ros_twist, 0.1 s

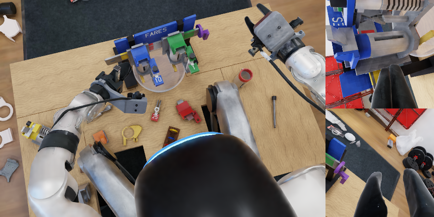R 331 -271 466, 96 6 -29, 21 -81 54, 24. L 387 25 329, 54 -71 -45, -30 33 -89, 0. Camera 118 34 942, 21 -9 -97, -38 -92 0

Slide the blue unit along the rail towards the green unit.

right_twist: {linear: {x: 0.000, y: 0.000, z: 0.000}, angular: {x: 0.00, y: 0.00, z: 0.00}}
right_gripper: {position: 0.024}
left_twist: {linear: {x: 0.003, y: 0.003, z: -0.002}, angular: {x: 0.00, y: 0.00, z: 0.00}}
left_gripper: {position: 0.000}
